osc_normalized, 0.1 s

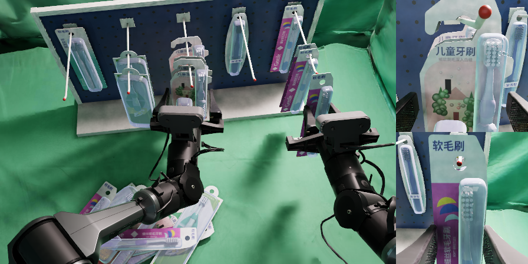R 400 -214 255, 97 10 -23, 11 -99 1, 40. L 461 37 225, 100 -5 -1, -5 -100 0, 83. Camera -8 4 908, 49 2 -87, 0 -100 -2

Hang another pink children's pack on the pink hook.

[0.000, 0.000, 0.000, 0.000, 0.000, 0.000, 0.42, 0.001, 0.000, 0.006, 0.001, -0.005, 0.000, -0.43]
